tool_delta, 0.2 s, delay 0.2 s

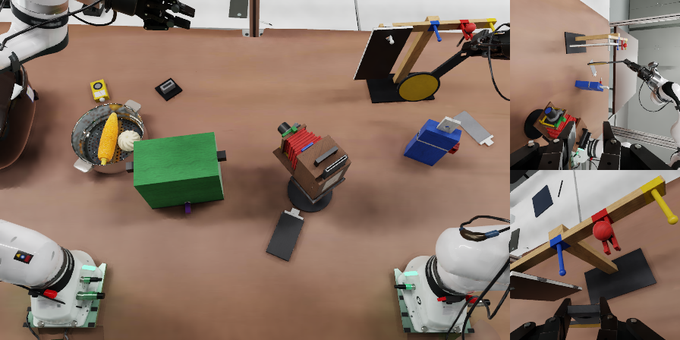R 626 768 737, -32 77 56, 88 46 -13, 35. L -154 603 670, 91 42 -1, 42 -91 0, 33. Camera 1105, 1 91 42, 100 -1 0

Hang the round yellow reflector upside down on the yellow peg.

R526558491485507473465 L500499500500500500501
